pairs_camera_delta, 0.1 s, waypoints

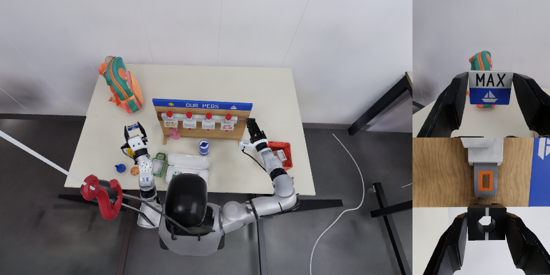R 195 -59 988, -31 -85 42, 1 -45 -89, 36. L -304 -45 932, -37 -91 20, 92 -34 18, 47. Camera 1069, 1 -46 -89

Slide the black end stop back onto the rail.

R: position x=+2 y=-3 z=+1 rotation rx=-0.6 ry=+0.1 rz=+0.0 grip=-36 | L: position x=+0 y=+1 z=+0 rotation rx=-0.1 ry=-0.1 rz=-0.1 grip=-45
